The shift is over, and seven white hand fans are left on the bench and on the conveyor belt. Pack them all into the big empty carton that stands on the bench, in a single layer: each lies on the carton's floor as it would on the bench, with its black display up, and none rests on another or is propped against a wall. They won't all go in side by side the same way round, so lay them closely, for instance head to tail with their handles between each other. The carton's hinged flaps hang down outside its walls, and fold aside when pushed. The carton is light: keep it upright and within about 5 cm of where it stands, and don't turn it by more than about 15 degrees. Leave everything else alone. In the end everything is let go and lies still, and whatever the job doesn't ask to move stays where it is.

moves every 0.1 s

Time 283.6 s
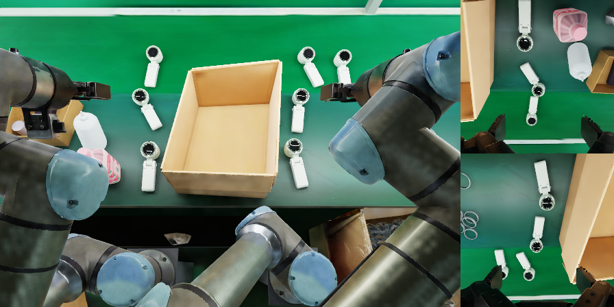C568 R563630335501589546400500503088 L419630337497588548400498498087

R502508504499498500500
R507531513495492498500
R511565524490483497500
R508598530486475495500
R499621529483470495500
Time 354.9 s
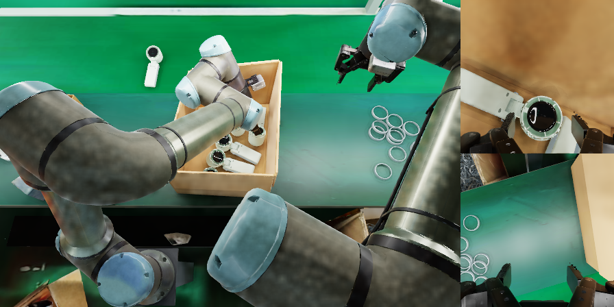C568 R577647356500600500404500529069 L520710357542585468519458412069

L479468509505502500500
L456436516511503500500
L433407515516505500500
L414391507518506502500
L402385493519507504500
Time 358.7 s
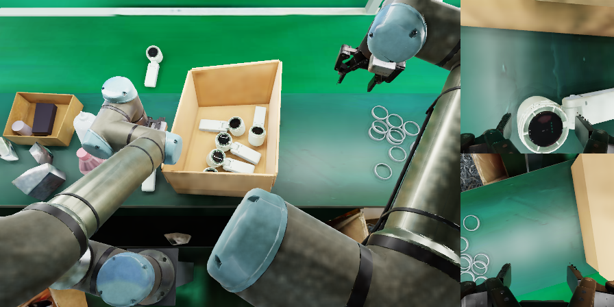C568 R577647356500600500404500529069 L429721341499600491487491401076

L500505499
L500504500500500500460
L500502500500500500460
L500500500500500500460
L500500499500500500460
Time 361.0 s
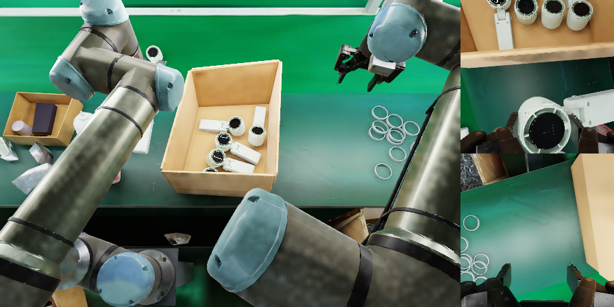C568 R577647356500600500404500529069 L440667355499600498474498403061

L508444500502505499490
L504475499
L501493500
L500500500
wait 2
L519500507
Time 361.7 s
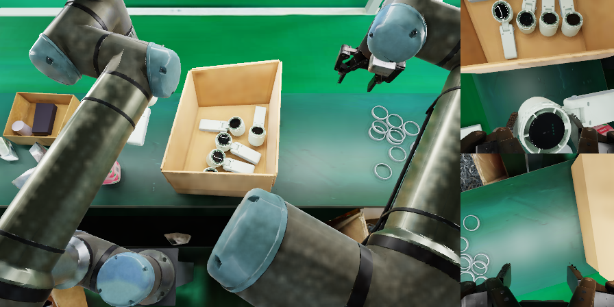C568 R577647356500600500404500529069 L442657355499600499471499404061

L563499521
L605500530500502500490
L602502524
L556503511
L516501502
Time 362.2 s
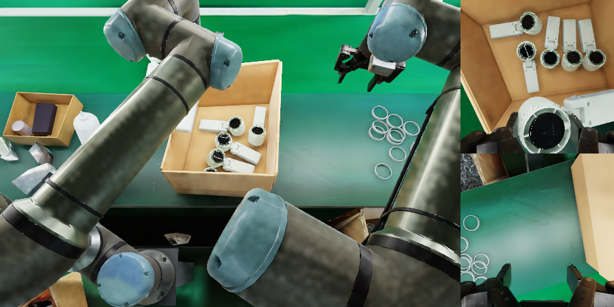C568 R577647356500600500404500529069 L473657364499600499469499405061

hold
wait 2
L502514500500500501490
L506548498499501502490
L508593492498502505490
L505623481497503506490
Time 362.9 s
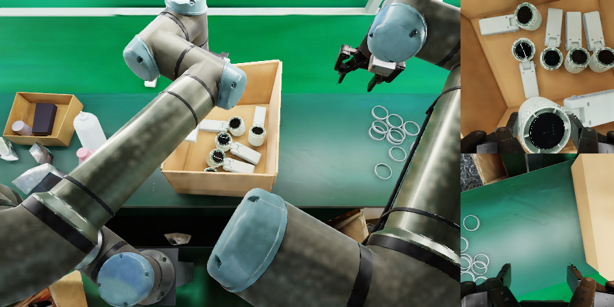C568 R577647356500600500404500529069 L475678363496600498468497405061

L497628469497503507490
L489610464497503506490
L489574470498502505490
L493534485
L498509496
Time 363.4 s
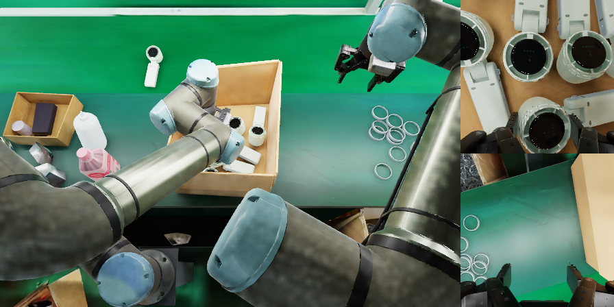C568 R577647356500600500404500529069 L473714351489599495465491407061

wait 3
L500504500
L500508500
L500510500
L500508499
L500506499
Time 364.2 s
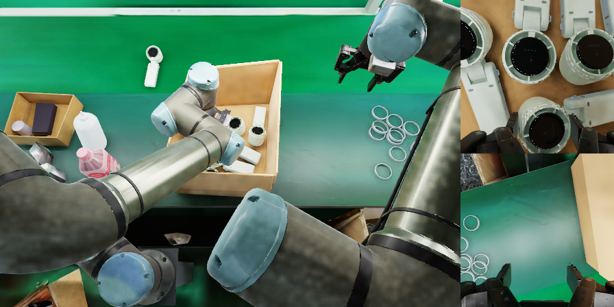C568 R577647356500600500404500529069 L473716352488599495465491407061

L500505499
L500504499500500500514
L500502499500500500508
L500494499500500500508
L501488500
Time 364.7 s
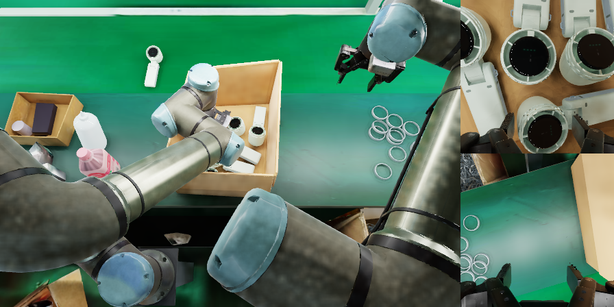C568 R577647356500600500404500529069 L473716351488599495465491407069

L502483501
L503484501
L502489500
L501495500
hold
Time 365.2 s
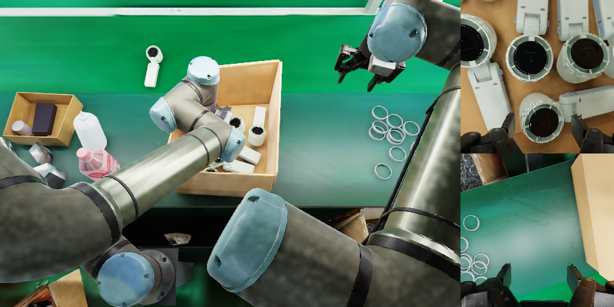C568 R577647356500600500404500529069 L473712352488599495465491407068

hold
L502488507501499499500
L506457525505498498500
L508415544510496497500
L504380553514495496500
L495365548515494496500
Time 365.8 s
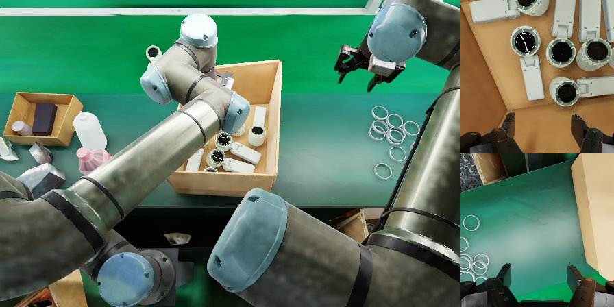C568 R577647356500600500404500529069 L475680367492599507469504405068

L488376534513495496500
L488413519509496498500
L493459506504498499500
L497489501
hold
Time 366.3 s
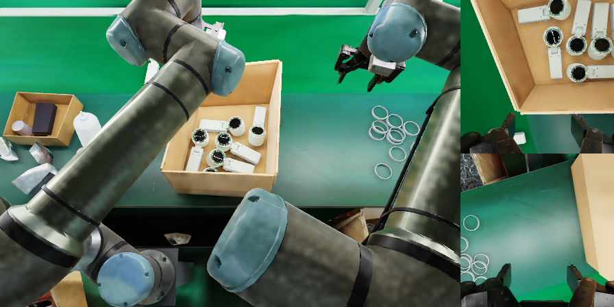C568 R577647356500600500404500529069 L471652374494598517474515405068

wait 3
L499503506
L496510524500498500500
L490522551501495501500
L481537576501492501500
L468551594502491502500
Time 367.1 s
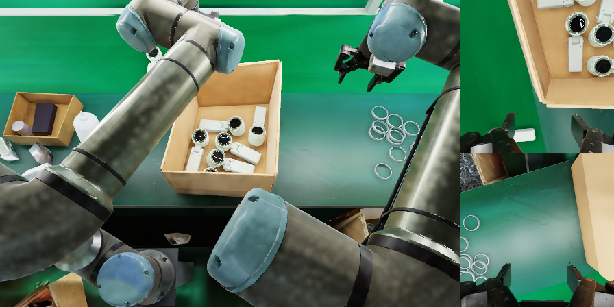C568 R577647356500600500404500529069 L466661393492598517480515403068

L454565603502490502500
L440577603502489503500
L429585595501489503500
L424587582501490503500
L427581565500491502500
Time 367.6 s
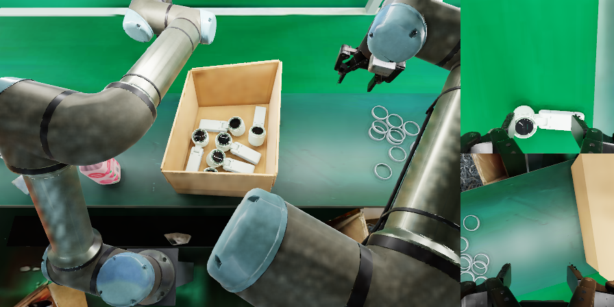C568 R577647356500600500404500529069 L437696434485597518495517402068

L439568546500493502500
L459545527500495501500
L481521511
L495506503
hold
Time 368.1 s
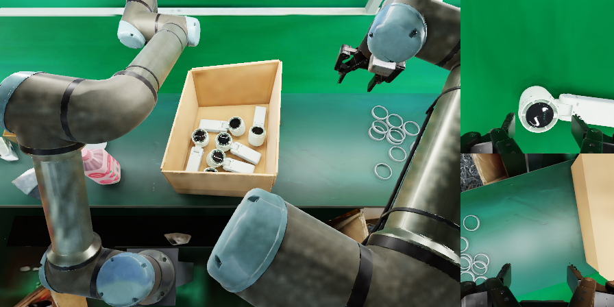C568 R577647356500600500404500529069 L423711443483597517501517401068

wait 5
L499505503500505500507
L499511505500509500507
L498513505500510500507
L497514503500505500500
L497513502
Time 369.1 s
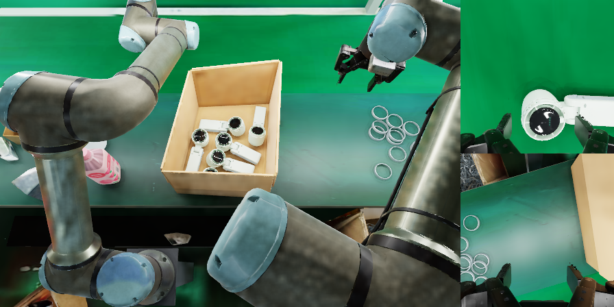C568 R577647356500600500404500529069 L422715445484597519491518402075

L497513501
L498512501
L498511501
L498509501
L498506501
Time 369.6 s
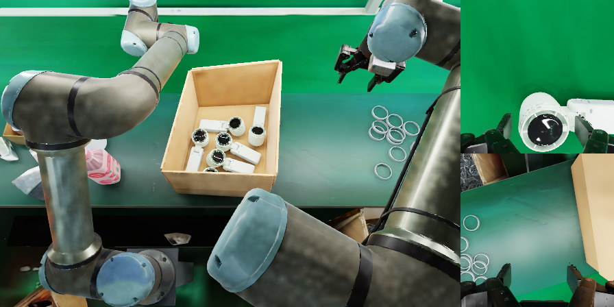C568 R577647356500600500404500529069 L422720446484597519491517402075

L498505500
L499503500500500500460
L499501500500500500460
L499501499499500500460
L499500499499500500460
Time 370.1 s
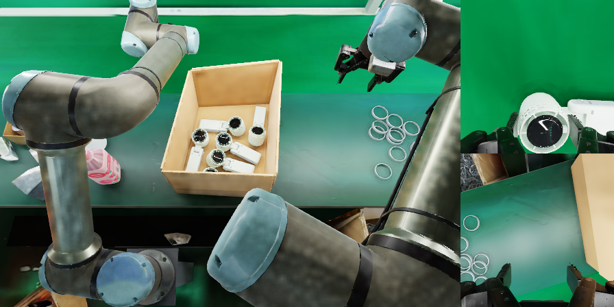C568 R577647356500600500404500529069 L422720446484597519491517402060

L499494499499500500460
L499488499500500500460
L499483500
L499481501
L499488501
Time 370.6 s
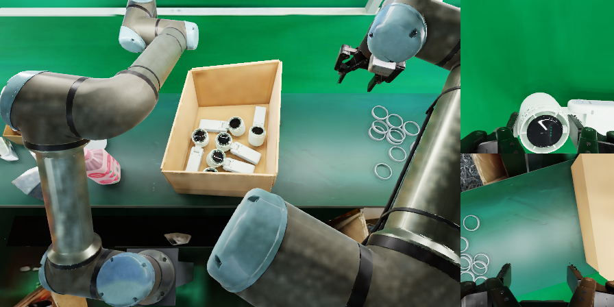C568 R577647356500600500404500529069 L421716446484597518491517402060

L499493500
L499497500
L499497500
L499498500
L499498500
L499498500
L500498500
L500498500
hold
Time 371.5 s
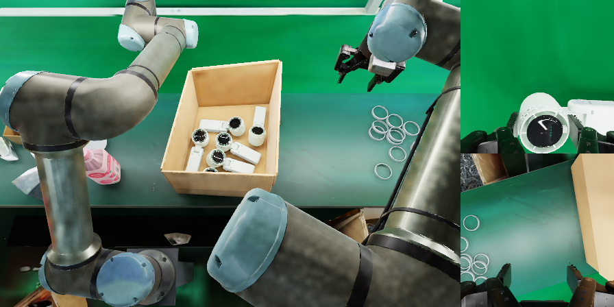C568 R577647356500600500404500529069 L421715446484597518491517402060

hold
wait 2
L508493497500503500490
L529473490500510500490
L560446476499521500490
L587420459498531500490
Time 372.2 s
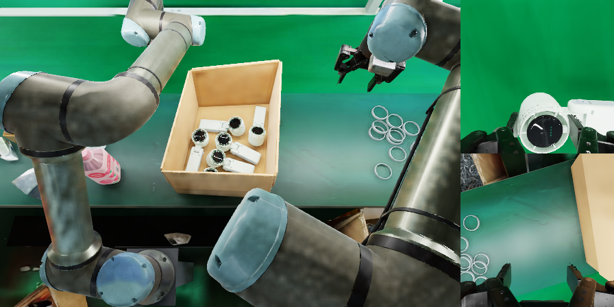C568 R577647356500600500404500529069 L435702441488597520475517405060

L604403440498539500490
L569434456499527500490
L570432442500530500490
L573426423500535500490
L566433430500531500490
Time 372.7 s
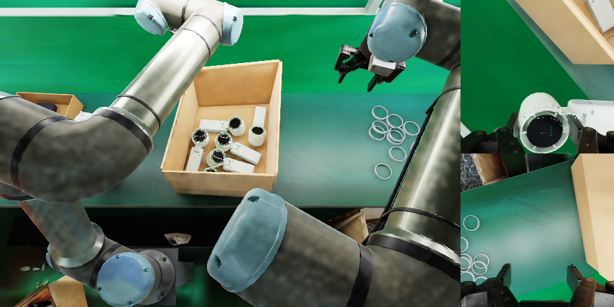C568 R577647356500600500404500529069 L472666414500597523430516431060

L553439426500531500490
L548442415500534500490
L543447423500530500490
L530458430501526500490
L522466433501525500490
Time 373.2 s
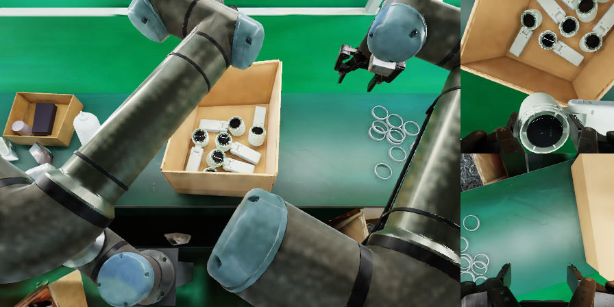C568 R577647356500600500404500529069 L491643382509597521407516467060

L524460420501530499490
L512477450501519500490
L505492478500508500490
L501499494
L500502500
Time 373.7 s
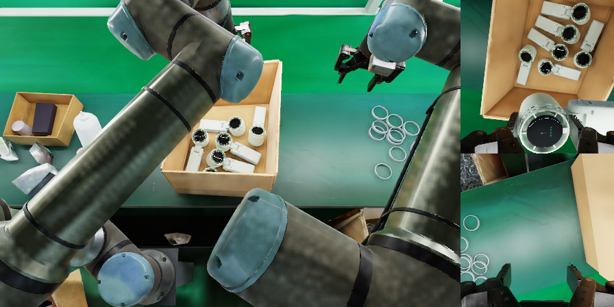C568 R577647356500600500404500529069 L496634365515597520402517489060

L500502500
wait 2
L503507503
L510523511500501500490
L519547521500502500490
L525571529500504500490
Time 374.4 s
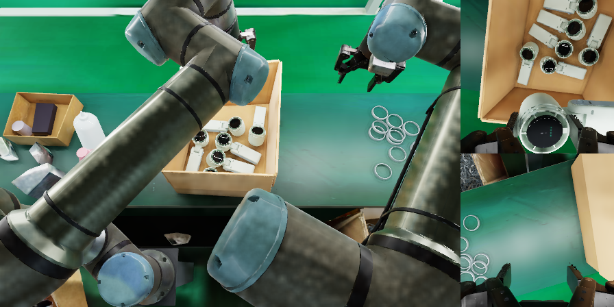C568 R577647356500600500404500529069 L500645370515597519402517490060

L527590531500505500490
L525602529500505500490
L520609523499505500490
L513607516499505500490
L507600509500505500490
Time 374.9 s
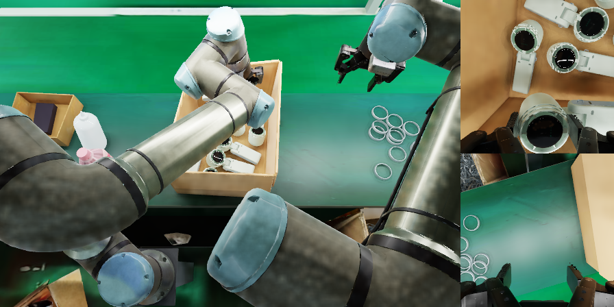C568 R577647356500600500404500529069 L509691381516597518402517498060

L502586503500504500490
L499567499500503500490
L498542498
L499518499
L500504500
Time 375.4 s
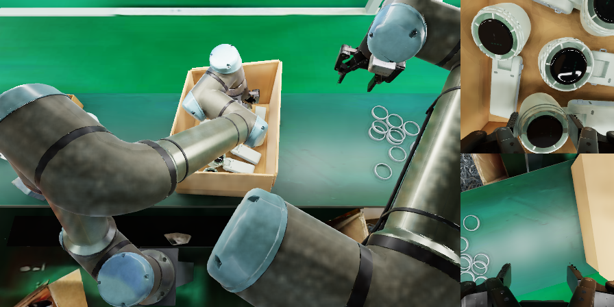C568 R577647356500600500404500529069 L509714381517597517401517501060

hold
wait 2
L500504500
L500508500
L500510499
L500507499
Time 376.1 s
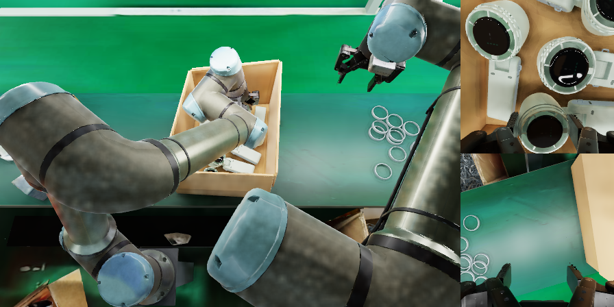C568 R577647356500600500404500529069 L509716381517597517401517501060

L500505500
L500505500
L500503500500501500514
L500501500500501500509
L499494499500501500509
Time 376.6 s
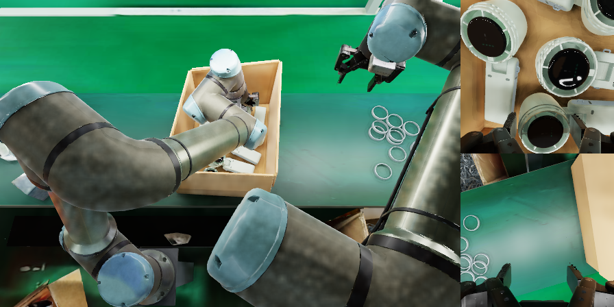C568 R577647356500600500404500529069 L509718381517597517401517502068

L498488498
L497482497
L497482498
L498488499
L499494500
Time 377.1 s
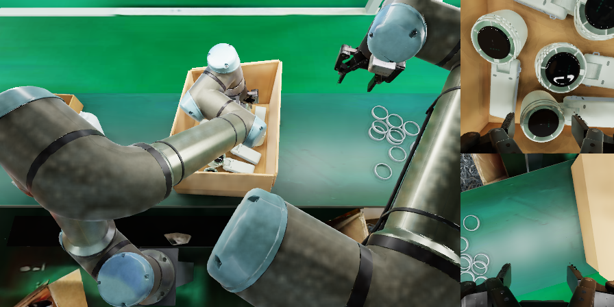C568 R577647356500600500404500529069 L508712380517597517401517502069

hold
hold
L500496501
L501488502500500501500
L502475503499500502500
L501461503499500503500
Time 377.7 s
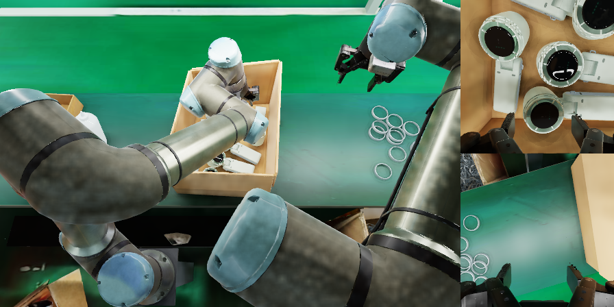C568 R577647356500600500404500529069 L508706380516597516401515502069

L500449502499500504500
L498440500499500505500
L495431497498500505500
L491427493498500505500
L487424488498500505500
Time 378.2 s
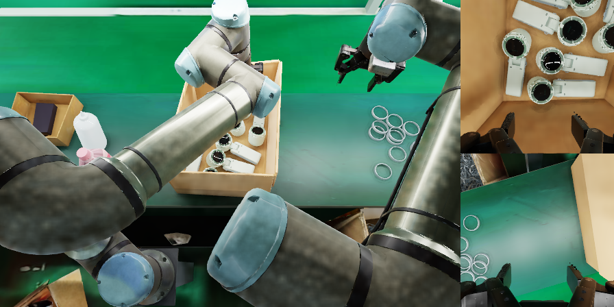C568 R577647356500600500404500529069 L505678379508599513400508502069

L483426485499500505500
L481429482499500505500
L480436481499500505500
L482446481499500504500
L485459484
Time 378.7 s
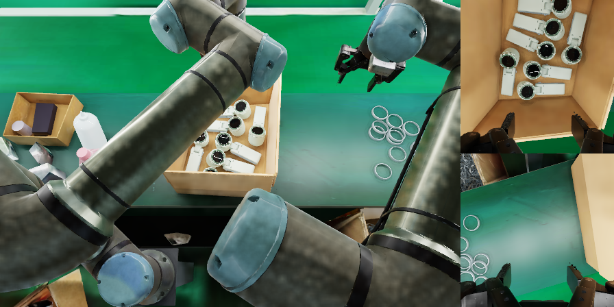C568 R577647356500600500404500529069 L497649371501599511400501502069

L490475490500500501500
L496488496
L499496499
hold
hold
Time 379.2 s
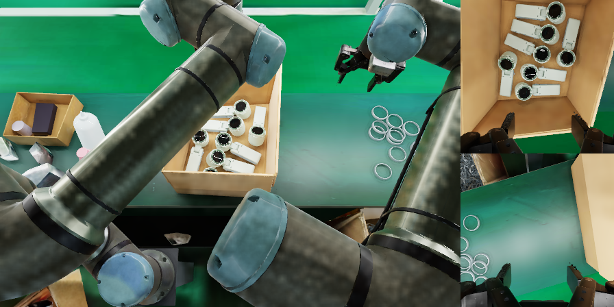C568 R577647356500600500404500529069 L495645369501599511400500502069

hold
hold
hold
hold
hold
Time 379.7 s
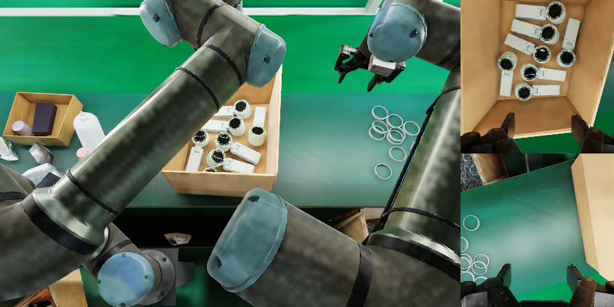C568 R577647356500600500404500529069 L496645369500599511400500502069

hold
hold
hold
hold
hold
